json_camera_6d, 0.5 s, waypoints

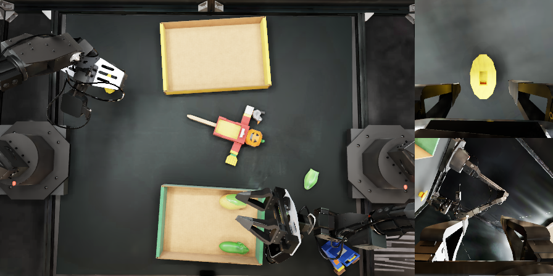R 68 141 621, -97 -23 -11, -3 53 -85, 53. L -259 -157 798, -1 7 100, -94 -34 2, 58. Camera 847, 0 -7 -100
{"right": {"position": [0.068, 0.141, 0.621], "rotation": [-0.248, 0.820, 0.515, -0.029, 0.525, -0.851], "gripper": 0.053}, "left": {"position": [-0.259, -0.157, 0.798], "rotation": [-0.336, 0.939, -0.072, -0.942, -0.335, 0.019], "gripper": 0.058}}

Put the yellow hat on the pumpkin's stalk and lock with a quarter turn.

{"right": {"position": [0.068, 0.142, 0.620], "rotation": [-0.247, 0.821, 0.515, -0.025, 0.526, -0.850], "gripper": 0.052}, "left": {"position": [-0.260, -0.155, 0.833], "rotation": [-0.336, 0.939, -0.071, -0.942, -0.336, 0.019], "gripper": 0.058}}
